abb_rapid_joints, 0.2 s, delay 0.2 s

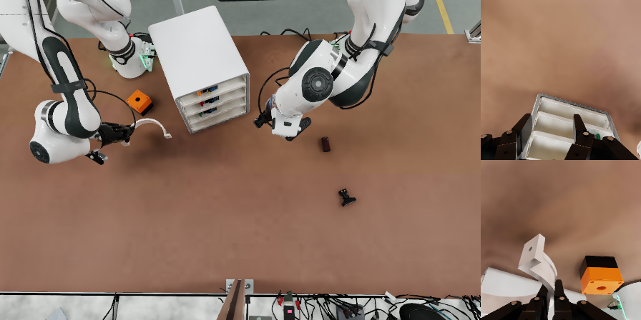R joints 5 17 -3 -121 20 100 21, 399 -432 126, -57 30 -77, -49 -87 2, 9. L joints -27 16 -12 -100 -20 109 -72, 432 91 271, -28 -25 -93, 67 -74 0, 51. Camera 859 32 1049, -33 -2 -94, 0 100 -2
T_ROB_R: MoveAbsJ [4.7,17.4,-3.4,-120.5,20.0,100.1,20.8], vmax, fine, tool0;
T_ROB_R: g_MoveTo 8.9;
T_ROB_L: MoveAbsJ [-26.7,16.0,-12.1,-100.3,-20.0,109.5,-72.0], vmax, fine, tool0;
T_ROB_L: g_MoveTo 51.4;

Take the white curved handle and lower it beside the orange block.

T_ROB_R: MoveAbsJ [3.6,17.4,-4.5,-130.5,18.8,110.4,15.2], vmax, fine, tool0;
T_ROB_R: g_MoveTo 0.4;
T_ROB_L: g_MoveTo 51.6;
